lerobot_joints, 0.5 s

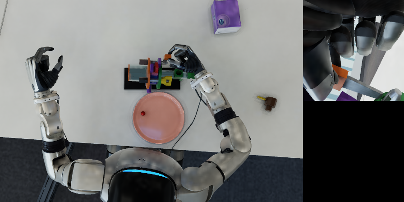R joints -42 -49 57 15 51 -9 3, 363 -34 188, -13 99 -9, -99 -13 -2, 10, tips -9 -86 121, -11 -108 121, -1 -82 78, 13 -84 74, 29 -88 66. L joints 11 38 27 -25 -2 16 2, 305 279 265, 80 -60 3, 49 67 56, 23, tips 21 72 133, 19 108 131, 20 80 83, 32 82 74, 44 86 63. Camera 132 -11 899, 12 2 -99, 13 -99 0
{"right_j1.pos": -41.9, "right_j2.pos": -48.9, "right_j3.pos": 57.2, "right_j4.pos": 14.5, "right_j5.pos": 51.0, "right_j6.pos": -8.9, "right_j7.pos": 3.2, "right_grip.pos": 12, "right_thumb_x.pos": -9.1, "right_thumb_y.pos": -86.0, "right_thumb_z.pos": 121.2, "right_index_x.pos": -11.2, "right_index_y.pos": -108.5, "right_index_z.pos": 121.1, "right_middle_x.pos": -1.3, "right_middle_y.pos": -82.3, "right_middle_z.pos": 77.9, "right_ring_x.pos": 13.1, "right_ring_y.pos": -84.4, "right_ring_z.pos": 73.6, "right_little_x.pos": 28.5, "right_little_y.pos": -88.4, "right_little_z.pos": 66.3, "left_j1.pos": 11.3, "left_j2.pos": 38.1, "left_j3.pos": 26.8, "left_j4.pos": -25.3, "left_j5.pos": -1.7, "left_j6.pos": 15.5, "left_j7.pos": 2.3, "left_grip.pos": 27, "left_thumb_x.pos": 20.9, "left_thumb_y.pos": 72.0, "left_thumb_z.pos": 132.7, "left_index_x.pos": 19.0, "left_index_y.pos": 107.8, "left_index_z.pos": 131.3, "left_middle_x.pos": 19.5, "left_middle_y.pos": 80.1, "left_middle_z.pos": 82.6, "left_ring_x.pos": 32.1, "left_ring_y.pos": 82.4, "left_ring_z.pos": 74.2, "left_little_x.pos": 44.3, "left_little_y.pos": 85.8, "left_little_z.pos": 63.2}

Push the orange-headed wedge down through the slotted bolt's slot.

{"right_j1.pos": -42.2, "right_j2.pos": -48.7, "right_j3.pos": 57.5, "right_j4.pos": 15.1, "right_j5.pos": 50.3, "right_j6.pos": -9.1, "right_j7.pos": 3.9, "right_grip.pos": 0, "right_thumb_x.pos": -9.1, "right_thumb_y.pos": -86.0, "right_thumb_z.pos": 121.2, "right_index_x.pos": -11.2, "right_index_y.pos": -108.4, "right_index_z.pos": 121.1, "right_middle_x.pos": -1.3, "right_middle_y.pos": -82.3, "right_middle_z.pos": 77.8, "right_ring_x.pos": 13.1, "right_ring_y.pos": -84.4, "right_ring_z.pos": 73.4, "right_little_x.pos": 28.5, "right_little_y.pos": -88.4, "right_little_z.pos": 66.3, "left_j1.pos": 11.3, "left_j2.pos": 38.1, "left_j3.pos": 26.8, "left_j4.pos": -25.3, "left_j5.pos": -1.7, "left_j6.pos": 15.5, "left_j7.pos": 2.3, "left_grip.pos": 30, "left_thumb_x.pos": 20.9, "left_thumb_y.pos": 72.0, "left_thumb_z.pos": 132.7, "left_index_x.pos": 19.0, "left_index_y.pos": 107.4, "left_index_z.pos": 131.1, "left_middle_x.pos": 19.5, "left_middle_y.pos": 80.1, "left_middle_z.pos": 82.5, "left_ring_x.pos": 32.1, "left_ring_y.pos": 82.4, "left_ring_z.pos": 74.2, "left_little_x.pos": 44.3, "left_little_y.pos": 85.8, "left_little_z.pos": 63.2}
